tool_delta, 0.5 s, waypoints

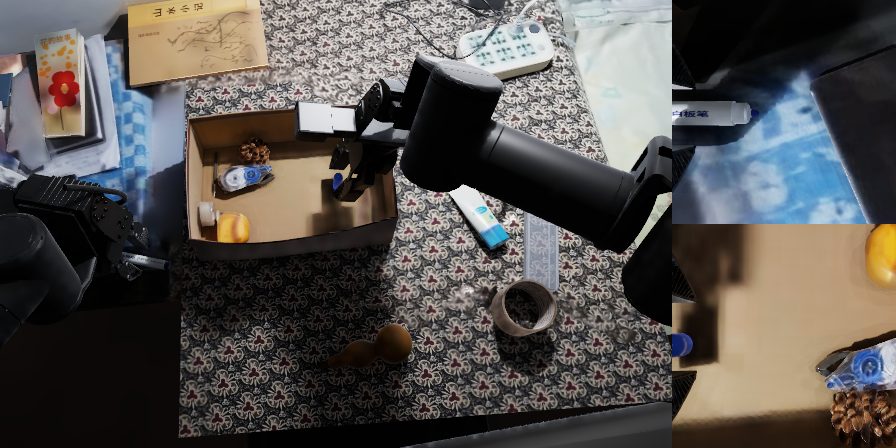R 4 799 344, -34 94 -2, -7 0 100, 45. L -322 832 218, 0 100 -1, 19 0 98, 39. Camera 842, 0 95 31, 100 0 0

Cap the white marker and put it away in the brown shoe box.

R500500505500500500455 L500501505500500500461
